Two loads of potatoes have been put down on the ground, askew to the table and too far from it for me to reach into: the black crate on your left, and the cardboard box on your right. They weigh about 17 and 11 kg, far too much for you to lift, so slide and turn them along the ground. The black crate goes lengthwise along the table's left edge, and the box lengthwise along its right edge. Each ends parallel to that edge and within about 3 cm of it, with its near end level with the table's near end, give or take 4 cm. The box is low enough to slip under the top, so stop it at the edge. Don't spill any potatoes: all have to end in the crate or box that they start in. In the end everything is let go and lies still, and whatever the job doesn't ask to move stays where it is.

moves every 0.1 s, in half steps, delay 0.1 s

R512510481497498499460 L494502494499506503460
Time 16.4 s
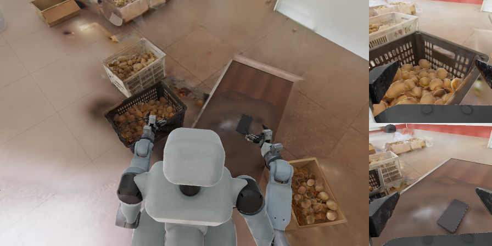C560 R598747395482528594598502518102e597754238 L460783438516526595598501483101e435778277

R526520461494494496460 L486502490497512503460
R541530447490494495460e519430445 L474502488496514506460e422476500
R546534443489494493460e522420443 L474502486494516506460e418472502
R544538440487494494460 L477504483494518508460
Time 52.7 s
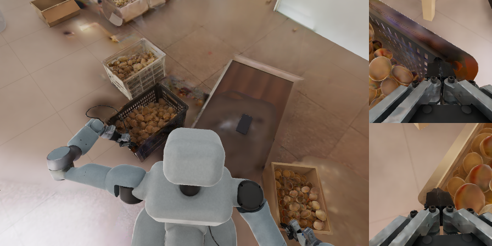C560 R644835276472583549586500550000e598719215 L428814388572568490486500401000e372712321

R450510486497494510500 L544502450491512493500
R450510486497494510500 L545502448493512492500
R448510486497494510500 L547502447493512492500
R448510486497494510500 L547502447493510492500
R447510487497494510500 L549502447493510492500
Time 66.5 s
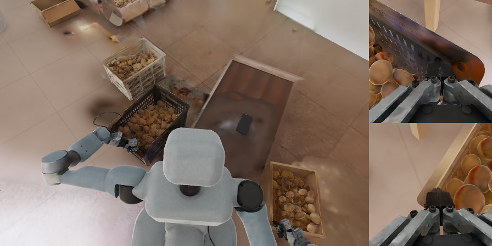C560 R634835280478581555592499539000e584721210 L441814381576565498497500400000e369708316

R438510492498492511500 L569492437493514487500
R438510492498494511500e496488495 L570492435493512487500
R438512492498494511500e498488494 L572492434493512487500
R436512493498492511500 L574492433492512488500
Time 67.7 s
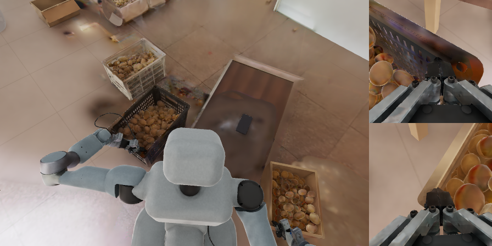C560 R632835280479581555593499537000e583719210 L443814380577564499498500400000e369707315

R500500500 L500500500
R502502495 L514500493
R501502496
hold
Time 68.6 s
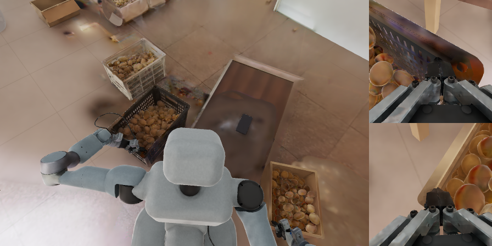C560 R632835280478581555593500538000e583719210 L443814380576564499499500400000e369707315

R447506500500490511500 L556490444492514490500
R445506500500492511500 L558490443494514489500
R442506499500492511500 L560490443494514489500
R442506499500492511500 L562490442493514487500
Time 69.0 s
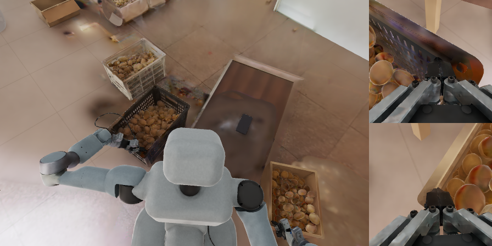C560 R632835280477581554592500538000e584719210 L443814380576565500499500400000e369707314

R441506502500494511500 L564488441492512488500
R441506502500494511500 L566488441492512488500
R441506502500492511500 L566488441493512487500
R439506502500492511500e501490497 L568488440493512487500
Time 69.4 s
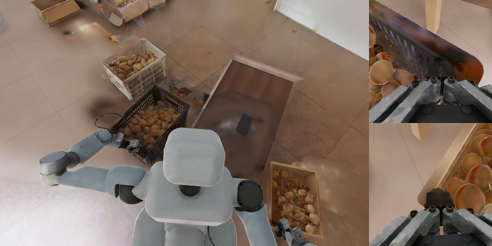C560 R632835280478581554593500537000e583718210 L444814380576565500500500400000e369706314

R439506502500492511500e501488497 L570488439493512487500
R437506503500492511500 L572488439493514487500
R437506503500492513500 L573488438493512487500
R437506503500492513500 L575488437493512487500
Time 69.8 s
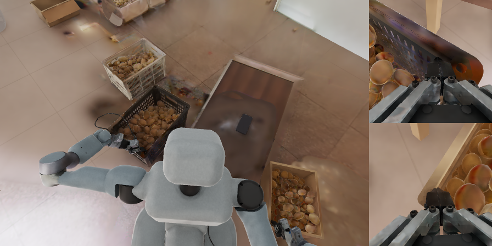C560 R631835280479581554593500537000e584717209 L444814380576565501501500400000e369706314

R436506504500492513500 L575488435492512488500
R436506504500492513500 L573488438492512488500
R436506504500492513500 L572488439493512487500
R436506506500492511500 L570490439493512487500
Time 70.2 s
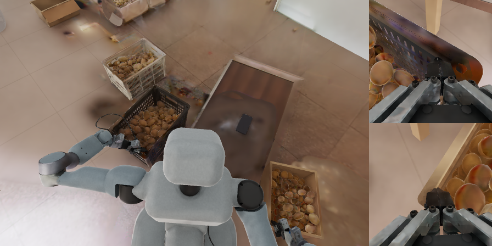C560 R631835280479581554593500536000e583717209 L445813379576565501501500400000e369706313

R434506506500492511500 L570490439493512487500
R434506506502492512500 L572490439493512487500
R438506505502494512500e501490497 L573490438493512487500
R438506505501494510500e503488497 L575488437492512488500
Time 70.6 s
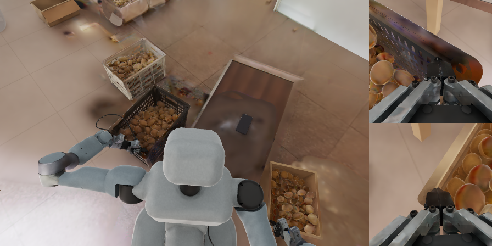C560 R630835280479581554593500536000e583717209 L445813379576565502502500400000e369705313

R438506505500492511500 L577488437492512488500
R436506506500490513500 L579488436493512487500
R436506506500490513500 L581488435493512487500
R434506506500492513500 L583488435493512487500
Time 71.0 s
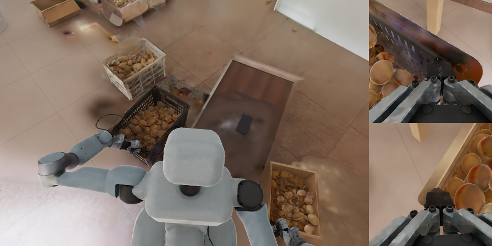C560 R630835280480581555594500535000e583715209 L446813379576565502503500400000e369705313

R434506506500492513500 L583488435493512487500
R433506509500492513500 L585488434493512487500
R433506509502492512500 L587488433493512487500
R433506509502492512500 L589488432493512487500
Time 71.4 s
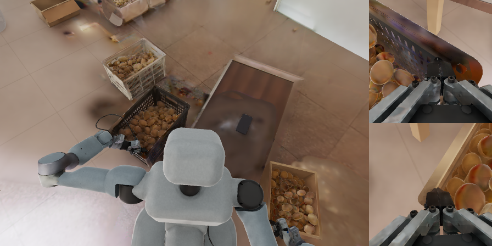C560 R629835281480581555594500534000e583715209 L446813379576565502503500400000e369705313

R431504510502492512500e501490497 L590488432493512487500
R431504510500492513500e501488497 L592486431493512487500
R429506508500490513500 L594486429493510487500
R431506510502490512500 L595486428493510487500
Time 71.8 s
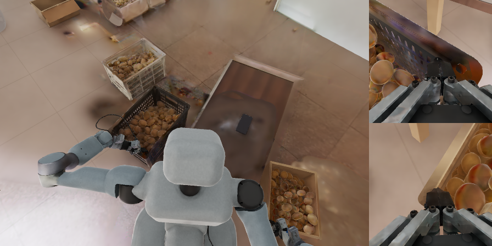C560 R629835281481581555594500533000e583714208 L446813379576565503503500400000e368705313

R433504509502492512500 L597486427493512487500
R433504509502492512500 L597486427492512488500
R431504510500492513500 L599486427493512487500
R431506510500492513500 L601486426493512487500
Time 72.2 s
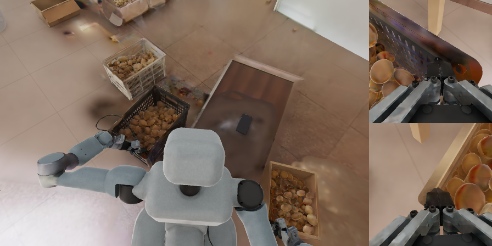C560 R628835281481581555594500533000e583713208 L446813379576565504505500400000e368704312

R431504510502492512500 L601486426493512487500
R434504511502492512500e504488499 L601486426493512486500
R434504511502492512500e506488498 L602486428493512486500
R433504509502490512500 L597486427493512486500
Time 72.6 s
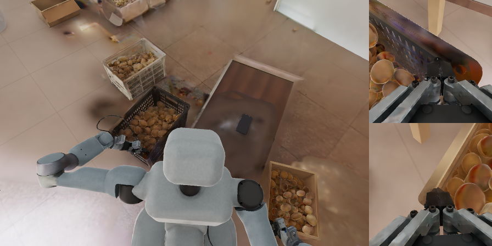C560 R627835281481581555595500532000e583713208 L446813379576565504505500400000e368704312

R500500500500500500500 L500500500500500500500
L500500500500500500500
R501502497 L523500481
L519500483
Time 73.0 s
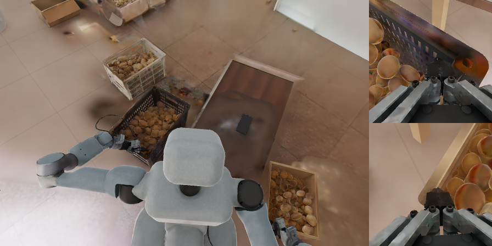C560 R627835281481581555595500532000e583712208 L447813380576565506507501400000e368704312

L490502501
L492500503
L495500504
hold
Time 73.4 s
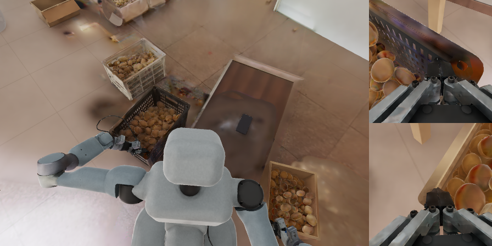C560 R627835281481581556595500533000e584712208 L447813379576565504506500400000e369705313

hold
R502506495 L499502503500518500500
R506510492497498499500 L496504501499534498500
R502510493 L494502513503538497500
R499508492 L492504513504538499500
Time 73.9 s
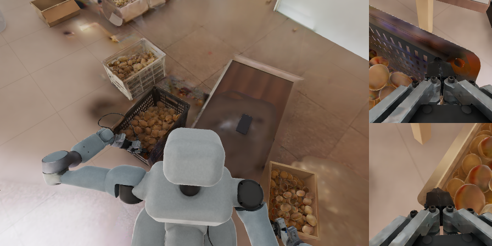C560 R627835281480581556594500534000e584713208 L447814377577564491489499401000e370709316

R497506492 L496502514502522499500
R495506493 L500498513502506499500
R479506495499498503500 L512496492499504498500
R461508499500494506500 L528494477498508494500
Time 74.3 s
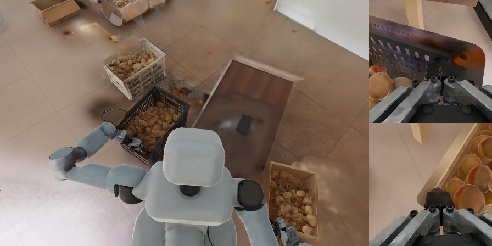C560 R627835282481581556594499534000e584713208 L447814378575563481475500403000e372715322

R449508499499492509500 L534492471495510493500
R438508499500492513500 L541490466495510491500
R436506499500492513500 L545490465497510491500
R434506500498492513500 L546490462497510491500
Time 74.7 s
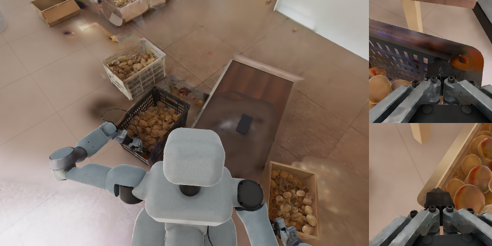C560 R627835282481581556594499534000e584712208 L448814378575563480475500403000e372715322

R434506500498492513500 L546490462497510491500
R432506501500492513500 L548490462495510491500
R432506501500492513500 L550490461495510491500
R430506501500492513500e501490497 L552488460495510491500
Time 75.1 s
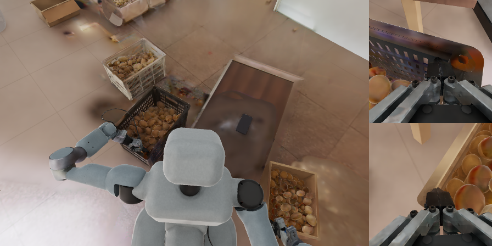C560 R627835282481581556594499533000e584712208 L448814378575563481475500403000e372714322

R430506501500492513500e502488499 L552488460497510491500
R429506502500492513500 L554488460496512489500
R429506504500492513500 L556488459496512489500
R427506505500492513500 L557488458496510489500
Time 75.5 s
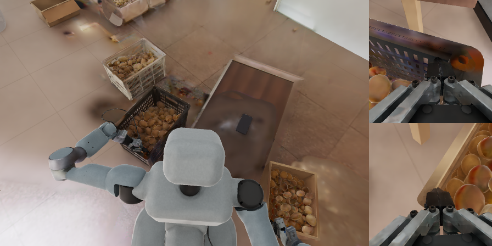C560 R627835282482581556595499532000e584711208 L448814378575564481475500403000e372714322

R427506505498490513500 L557488458496510489500
R427506505498490513500 L559488458494512489500
R427506505500490513500 L559488458494512489500
R427506505500492513500 L559488458496510489500
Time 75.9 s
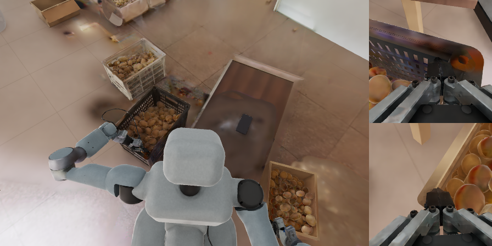C560 R626835282482581556595499532000e584711208 L448814377575563481475500403000e372714322

R429506504500492513500 L561488457496512489500
R428506506500492513500 L563488456496512489500
R428506506500492513500 L561488457494510489500
R428506506500492513500e504490499 L561488457494510489500
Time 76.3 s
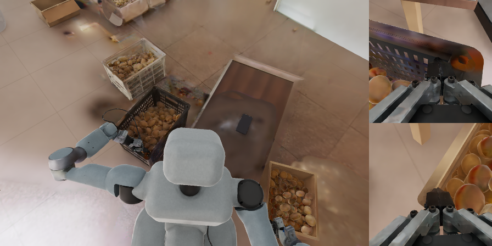C560 R625835282483581556595499531000e583710208 L449814377575563481475500403000e372714321

R426506507501490515500e506490500 L563488456496510489500
R426506507501490515500 L565488456496510489500
R426506507501490515500 L565488456496510489500
R424506508500492513500 L565488456496510489500
